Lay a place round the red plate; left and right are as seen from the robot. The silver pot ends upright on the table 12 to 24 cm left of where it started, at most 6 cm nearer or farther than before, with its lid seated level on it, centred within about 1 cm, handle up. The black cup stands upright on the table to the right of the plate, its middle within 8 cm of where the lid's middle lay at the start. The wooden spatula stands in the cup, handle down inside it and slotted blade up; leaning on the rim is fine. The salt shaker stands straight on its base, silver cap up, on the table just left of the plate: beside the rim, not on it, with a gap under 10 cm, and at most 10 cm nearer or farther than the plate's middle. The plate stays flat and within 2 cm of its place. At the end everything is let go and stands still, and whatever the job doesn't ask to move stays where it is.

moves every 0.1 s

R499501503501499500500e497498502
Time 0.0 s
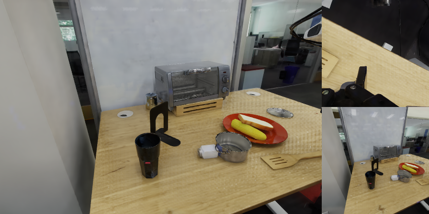C524 R589543325485596475434472431088e684458260

R495504512503495500500e490492508
R489510524506488500500e478484516
R482517539510480499500e464475527
R476524552513473497500e448468539
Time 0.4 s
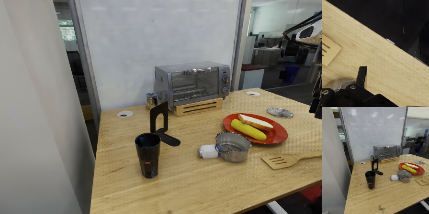C524 R587546331486597480442476422088e680455263

R469530561514467496500e435465550
R463536565514463495500e425466558
R459542565513460494500e419472563
R458547562512458494500e418480565
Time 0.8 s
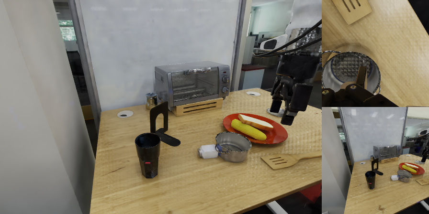C524 R577556347493599492473490404088e664447276

R458549556510459494500e421488562
R462546548508463495500e430495556
R467539538506469496500e442501546
R476527529504478497500e459503533
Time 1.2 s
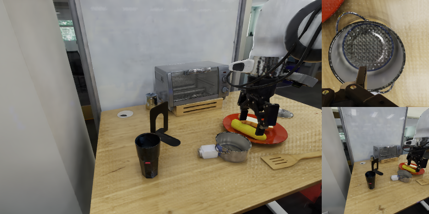C524 R568570358499600498507498400088e646444290

R484513520503486499500e476503520
R491503515502492500500
R495497511502495500500
R497495509502497500500
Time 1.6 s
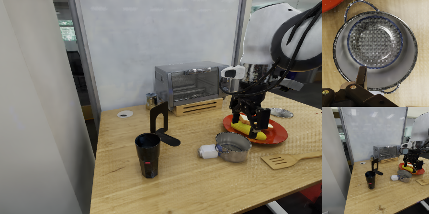C524 R565573360500600498514498401088e641445294

R498495508502497500500
R498496507
R499496506
R500498504
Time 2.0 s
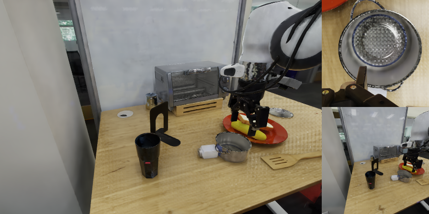C524 R565572361500600500516500401088e641445294

R500499502
hold
hold
hold
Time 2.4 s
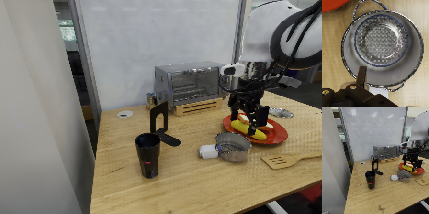C524 R565572362500600500517500401088e641445294

R500507493500500500460
R501513487500500500460
R502523478500501500460
R504532471500501500467
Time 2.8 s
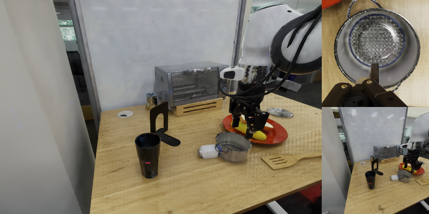C524 R565575359501600500519500402061e639445295

R504537475500502501477
R503538482500503501486
R501535489500503501500
R500533493500504501500
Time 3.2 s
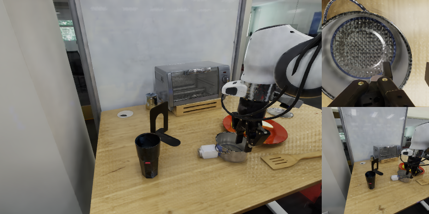C524 R566586355501600500519499402042e636446297

R499531494500504501500
R499529495500504501500
R499520495500503501500
R500512495500503501500
